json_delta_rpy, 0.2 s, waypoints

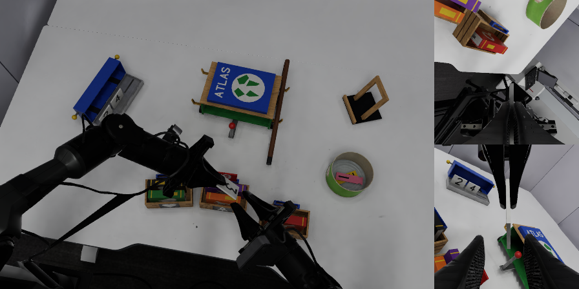R 223 -51 203, 67 74 -11, 62 -46 64, 30. L 252 4 221, -4 -82 -57, 61 -47 64, 2. Camera 30 -37 944, 38 7 -92, 19 -98 0

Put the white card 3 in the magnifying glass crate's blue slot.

{"right": {"position": {"x": 6.2, "y": 7.2, "z": 4.8}, "rotation": {"roll": 0.9, "pitch": -0.7, "yaw": 0.0}}, "left": {"position": {"x": 0.1, "y": 0.0, "z": -0.2}, "rotation": {"roll": 0.0, "pitch": 0.0, "yaw": -0.1}, "grip": 0.00}}
